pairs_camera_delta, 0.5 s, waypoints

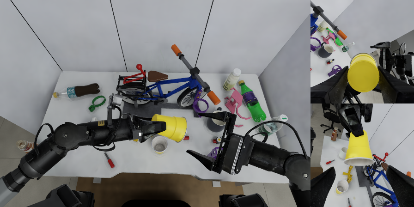R 110 79 462, -85 -24 47, 28 -96 1, 95. L 5 55 471, 95 -10 29, 29 7 -95, 51. Camera 850, -1 -49 -87

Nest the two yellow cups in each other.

R: position x=+0 y=+0 z=+0 rotation rx=+0.0 ry=+0.1 rz=+0.1 grip=+1 | L: position x=+0 y=-4 z=-3 rotation rx=-0.1 ry=+1.0 rz=-1.1 grip=-2
